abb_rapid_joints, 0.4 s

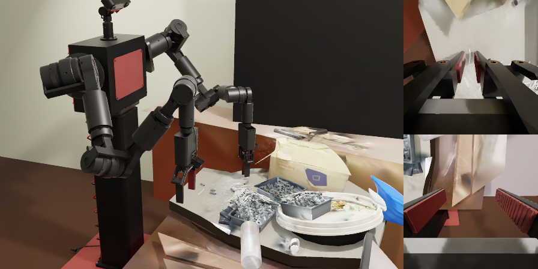R joints -71 62 126 -111 44 143 16, 433 -435 217, -2 1 -100, -1 -100 -1, 86. L joints 41 92 -63 -71 -30 102 -97, 463 201 30, 1 0 -100, 66 -75 0, 17. Camera 937 -1676 912, -32 88 -34, 94 34 0
T_ROB_R: MoveAbsJ [-70.6,61.5,126.4,-111.0,44.3,143.0,15.5], vmax, fine, tool0;
T_ROB_R: g_MoveTo 85.6;
T_ROB_L: MoveAbsJ [40.5,92.5,-63.1,-70.6,-30.5,102.2,-97.1], vmax, fine, tool0;
T_ROB_L: g_MoveTo 17.4;

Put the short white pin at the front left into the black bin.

T_ROB_L: MoveAbsJ [40.6,92.5,-62.8,-70.2,-30.5,101.6,-96.4], vmax, fine, tool0;
T_ROB_L: g_MoveTo 19.8;
